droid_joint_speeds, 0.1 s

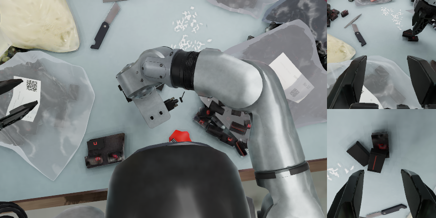R joints -114 -13 102 26 -15 -36 55, 267 53 58, 15 -1 -99, -37 93 -6, 43. L joints -37 104 -67 21 -95 -30 -76, 249 272 160, 47 -79 -39, -85 -52 2, 48. Camera 109 18 698, 16 -1 -99, -9 -100 0

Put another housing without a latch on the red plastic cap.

[0.11, -0.02, -0.06, 0.03, -0.11, 0.00, 0.01, 0.48, 0.00, 0.00, 0.00, 0.00, 0.00, 0.00, 0.00, 0.40]
